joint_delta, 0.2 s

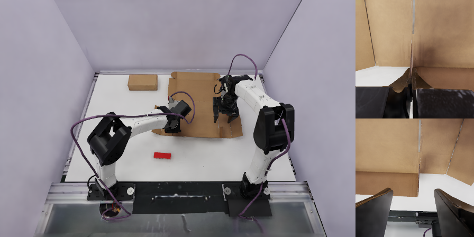R joints 11 111 89 -66 -2 13, 331 -222 103, 4 4 -100, -6 -100 -4, 63. L joints -48 111 75 -35 -18 -42, 297 30 47, 43 -2 -90, -3 -100 1, 2. Camera -108 13 853, 51 -1 -86, 0 -100 1

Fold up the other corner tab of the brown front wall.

R481581630470513478509 L529555589379573521498
